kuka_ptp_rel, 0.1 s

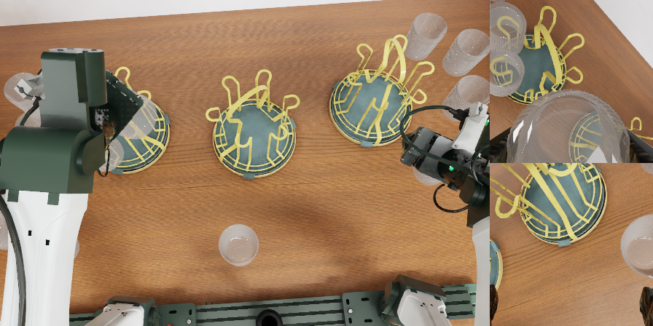R joints -20 59 52 -48 -13 11, 267 -304 210, 62 2 -79, -35 -89 -29, 93. L joints -8 76 92 -67 -12 -50, 325 237 337, 63 12 -76, 59 -71 38, 68. Camera 15 32 903, 34 0 -94, -6 -100 -2

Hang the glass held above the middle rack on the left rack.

R: PTP_REL {A1 -0.76, A2 -0.01, A3 -1.24, A4 1.30, A5 1.55, A6 -1.46}
R: GRIP(93.4)
L: PTP_REL {A1 -0.96, A2 0.30, A3 -1.24, A4 0.30, A5 -2.40, A6 -0.58}
L: GRIP(26.9)
